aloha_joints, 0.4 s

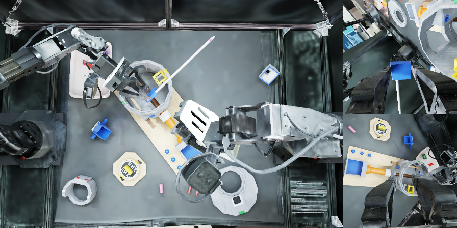R joints -5 -5 -8 9 69 -64, 11 -22 347, -9 57 -82, 55 71 43, 25. L joints 45 3 21 -70 73 -133, 121 61 241, -57 -71 -42, 59 1 -81, 34. Camera 7 6 846, 10 -2 -99, 0 -100 2
[0.777, 0.053, 0.371, -1.214, 1.274, -2.318, 0.55, -0.096, -0.095, -0.139, 0.161, 1.199, -1.110, 0.41]

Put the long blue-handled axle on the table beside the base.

[0.698, -0.020, 0.507, -1.329, 1.497, -2.394, 0.00, -0.161, 0.175, -0.354, 0.222, 1.195, -0.853, 0.43]
